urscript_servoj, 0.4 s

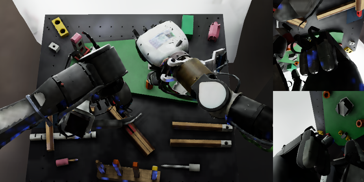R joints -19 -74 65 -110 -19 48, 519 -43 100, -4 65 -76, -92 -32 -23, 27, tips 40 97 66, 43 44 72, 23 74 2, 36 73 -13, 47 71 -29. L joints 5 -90 80 32 83 -24, 432 30 88, -15 -57 -81, 58 61 -54, 16, tips 35 -92 74, 32 -48 77, 25 -73 17, 41 -70 5, 56 -67 -8. Camera 153 -24 854, 38 1 -93, -4 -100 -3
servoj([-0.3310, -1.2894, 1.1351, -1.9144, -0.3334, 0.8417]) # right
rq_move(183) # right
set_thumb([0.040, 0.097, 0.066]) # right
set_index([0.043, 0.044, 0.072]) # right
set_middle([0.023, 0.074, 0.002]) # right
set_ring([0.036, 0.073, -0.013]) # right
set_little([0.047, 0.071, -0.029]) # right
servoj([0.0856, -1.5624, 1.3998, 0.5572, 1.4512, -0.4175]) # left
rq_move(213) # left
set_thumb([0.035, -0.092, 0.074]) # left
set_index([0.032, -0.048, 0.077]) # left
set_middle([0.025, -0.073, 0.017]) # left
set_ring([0.041, -0.070, 0.005]) # left
set_little([0.056, -0.067, -0.008]) # left

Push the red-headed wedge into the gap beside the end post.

servoj([-0.2994, -1.3439, 1.3273, -1.9243, -0.0746, 0.5840]) # right
rq_move(153) # right
set_thumb([0.040, 0.098, 0.066]) # right
set_index([0.043, 0.043, 0.072]) # right
servoj([0.1278, -1.6221, 1.3372, 0.6489, 1.4637, -0.3603]) # left
rq_move(255) # left
